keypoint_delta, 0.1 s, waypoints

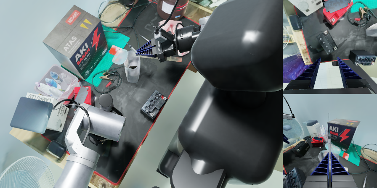R -9 798 410, -95 31 -10, -9 3 100, 7. L -124 840 108, -11 99 9, 61 0 80, 59. Camera 1010, 1 96 28, 100 -1 0

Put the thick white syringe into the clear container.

R498531496498485497497483485 L499501500504500503497500496
